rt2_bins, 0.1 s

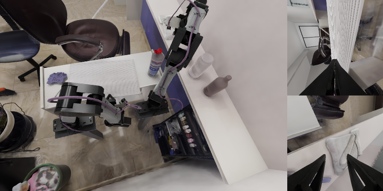R 394 -452 248, 59 6 -81, 79 -26 55, 50. L 105 16 63, 94 -5 -32, -32 2 -95, 0. Camera -209 -23 780, 35 -21 -91, -25 -96 13

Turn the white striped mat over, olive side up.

0 128 128 128 128 128 128 112 126 127 119 124 122 118 141
